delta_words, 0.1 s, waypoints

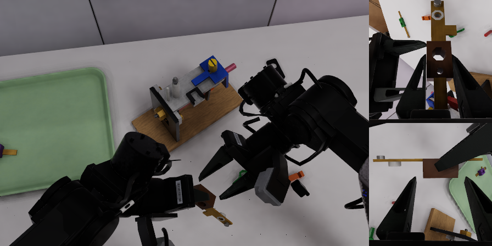R 51 720 170, -75 46 -48, -65 -63 42, 54. L 21 722 150, 74 67 11, -67 74 -3, 26. Camera 912, 0 93 36, 100 0 0

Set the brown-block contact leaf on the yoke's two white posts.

R right 22 up 15 away 11 cw 2 tipleft 1 close 1 L left 2 up 3 away 7 tipnear 3 ccw 3 tipright 1 close 26
